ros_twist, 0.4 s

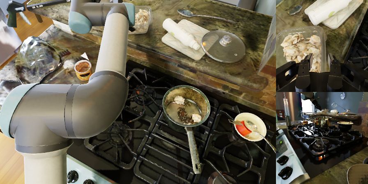R 784 375 238, 47 -49 -73, -83 -52 -19, 34. Camera 145 -3 830, 48 26 -84, 47 -88 0

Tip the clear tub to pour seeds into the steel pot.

twist: {linear: {x: -0.015, y: 0.013, z: 0.033}, angular: {x: 0.00, y: 0.00, z: 0.00}}
gripper: {position: 0.034}
